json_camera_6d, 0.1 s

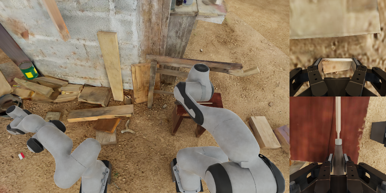R 257 37 1018, -3 53 85, 2 85 -53, 20. L -979 270 1423, 1 54 84, -9 84 -54, 59. Camera 1376, 1 -54 -84
{"right": {"position": [0.257, 0.037, 1.018], "rotation": [0.999, -0.003, 0.041, 0.024, 0.847, -0.531], "gripper": 0.020}, "left": {"position": [-0.979, 0.270, 1.423], "rotation": [0.996, 0.071, -0.054, -0.089, 0.837, -0.541], "gripper": 0.059}}

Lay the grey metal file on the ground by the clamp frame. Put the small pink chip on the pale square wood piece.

{"right": {"position": [0.258, 0.033, 1.003], "rotation": [0.999, 0.000, 0.037, 0.021, 0.840, -0.542], "gripper": 0.000}, "left": {"position": [-0.972, 0.245, 1.387], "rotation": [0.994, 0.080, -0.072, -0.106, 0.835, -0.540], "gripper": 0.019}}
